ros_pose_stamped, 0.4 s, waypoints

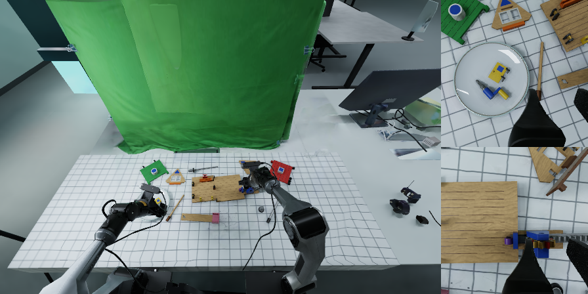R 402 -178 83, 35 4 -94, 13 -99 1, 45. L 257 243 139, 46 -17 -87, -32 -95 2, 50. Camera -58 -43 899, 65 2 -76, 2 -100 -1
right_pose: {position: {x: 0.4021, y: -0.1780, z: 0.0833}, orientation: {x: -0.982, y: -0.063, z: -0.178, w: 0.007}}
right_gripper: {position: 0.0453}
left_pose: {position: {x: 0.2569, y: 0.2428, z: 0.1392}, orientation: {x: 0.956, y: -0.153, z: 0.247, w: 0.048}}
left_gripper: {position: 0.0504}

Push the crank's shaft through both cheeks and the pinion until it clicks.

right_pose: {position: {x: 0.4018, y: -0.1770, z: 0.0888}, orientation: {x: -0.982, y: -0.066, z: -0.177, w: 0.010}}
right_gripper: {position: 0.0451}
left_pose: {position: {x: 0.2569, y: 0.2429, z: 0.1393}, orientation: {x: 0.956, y: -0.152, z: 0.247, w: 0.048}}
left_gripper: {position: 0.0512}
